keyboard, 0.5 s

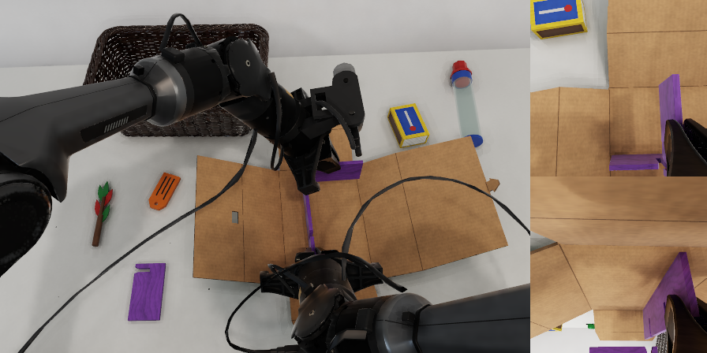R 38 582 210, -4 77 64, -100 0 -6, 5. L 62 518 322, 52 85 3, 5 1 -100, 4. Camera 625, -4 86 50, 100 5 0

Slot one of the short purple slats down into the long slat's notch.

R> d2 x5 L> a1 f5 w1 q1 x4
